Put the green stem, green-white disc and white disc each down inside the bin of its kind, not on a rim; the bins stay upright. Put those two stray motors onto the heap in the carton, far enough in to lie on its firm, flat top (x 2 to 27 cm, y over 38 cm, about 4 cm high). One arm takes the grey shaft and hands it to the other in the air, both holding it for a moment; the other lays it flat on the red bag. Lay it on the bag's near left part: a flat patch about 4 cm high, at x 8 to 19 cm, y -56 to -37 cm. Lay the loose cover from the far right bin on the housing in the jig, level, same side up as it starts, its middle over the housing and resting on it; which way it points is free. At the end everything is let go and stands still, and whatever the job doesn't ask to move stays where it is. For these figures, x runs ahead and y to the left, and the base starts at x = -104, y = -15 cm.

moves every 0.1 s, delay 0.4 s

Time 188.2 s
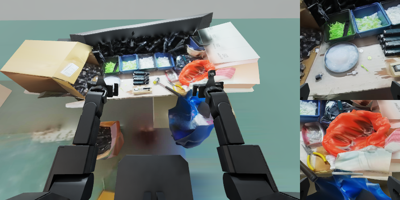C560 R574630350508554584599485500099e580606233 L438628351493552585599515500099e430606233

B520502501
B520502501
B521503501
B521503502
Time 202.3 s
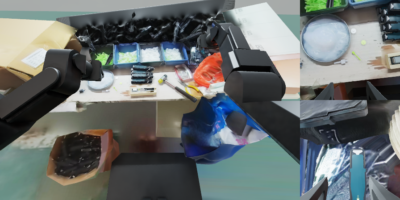C560 R573608401491584553599501514052e580566297 L444590333502586550600501495039e386562263

R506508497
R506505497 L500502499
R506505498
R506503499
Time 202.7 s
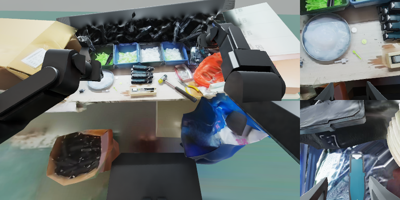C560 R573607402491583556599501514052e580566297 L444590332502587550600501495039e385559264

R506504498e505504498
R506504498
R504503499
R501502499
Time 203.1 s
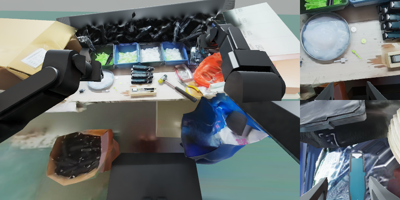C560 R573608402492583555599501514052e580566297 L444591332502587550600500496039e385558264

R499502499
hold
hold
R500501499
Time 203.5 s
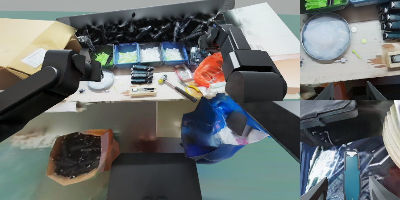C560 R575608402493583555599500513052e581566297 L444591332502587549600500496039e385558264

R502502498501500501500
R503505495
R505508493
R505508494
R504505495
R503505497
R502507498
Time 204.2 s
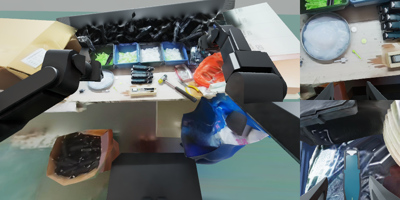C560 R575609401492583555599501513052e581566296 L444591332502587549600500496039e385558264

R502510497
R501513497
R502515496
R502517495
